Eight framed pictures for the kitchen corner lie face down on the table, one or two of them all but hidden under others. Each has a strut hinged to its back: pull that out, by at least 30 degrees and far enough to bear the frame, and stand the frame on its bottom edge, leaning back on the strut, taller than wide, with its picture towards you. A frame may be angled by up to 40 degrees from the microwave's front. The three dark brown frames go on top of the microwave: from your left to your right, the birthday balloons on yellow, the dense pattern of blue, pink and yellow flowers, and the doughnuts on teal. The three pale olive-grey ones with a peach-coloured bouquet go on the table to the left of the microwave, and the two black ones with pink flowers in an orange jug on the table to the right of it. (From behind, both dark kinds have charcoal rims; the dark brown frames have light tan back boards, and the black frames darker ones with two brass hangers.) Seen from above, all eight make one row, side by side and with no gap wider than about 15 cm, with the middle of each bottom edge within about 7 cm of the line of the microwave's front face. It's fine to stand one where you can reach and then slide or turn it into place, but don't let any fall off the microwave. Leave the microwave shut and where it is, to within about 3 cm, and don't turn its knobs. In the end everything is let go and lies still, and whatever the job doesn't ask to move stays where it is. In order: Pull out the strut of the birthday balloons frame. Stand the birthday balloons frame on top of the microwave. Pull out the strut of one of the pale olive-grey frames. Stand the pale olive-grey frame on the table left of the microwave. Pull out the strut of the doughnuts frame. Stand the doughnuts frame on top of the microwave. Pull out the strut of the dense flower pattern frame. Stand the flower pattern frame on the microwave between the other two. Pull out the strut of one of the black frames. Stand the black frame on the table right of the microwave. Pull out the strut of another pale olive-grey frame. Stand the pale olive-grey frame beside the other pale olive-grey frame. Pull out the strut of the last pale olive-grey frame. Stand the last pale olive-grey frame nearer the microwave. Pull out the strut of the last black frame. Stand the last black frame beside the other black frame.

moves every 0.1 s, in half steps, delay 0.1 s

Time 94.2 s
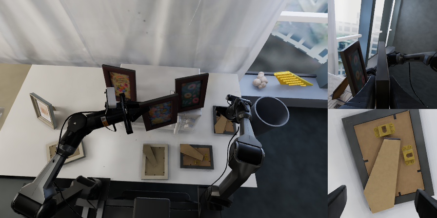C564 R592727343503599515592502462081 L488635319595495532530478407013

L481536589472494498490
L489526555486494499490
L494514530492496498490
L497504516494496498490
L499502514496496496490
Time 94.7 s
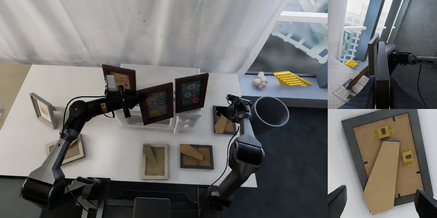C564 R592727344504599515592502462081 L485640331594500534532466411013

L499504514494496496490
L499504516494496496490
L499504514494496496490
L499502510496496496490
L498498506
